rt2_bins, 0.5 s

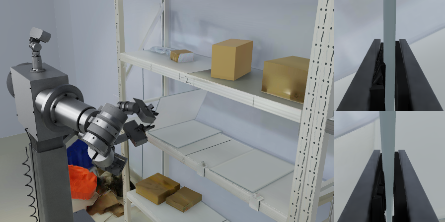R 662 -11 185, 90 21 -39, 1 -90 -45, 4. L 667 39 84, 99 -6 16, 1 -90 -45, 4. Base. Camera -505 -1735 961, 55 76 -34, 81 -59 0

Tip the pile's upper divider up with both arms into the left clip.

0 128 134 139 98 126 128 255 129 122 134 98 127 127 255 128 128 128
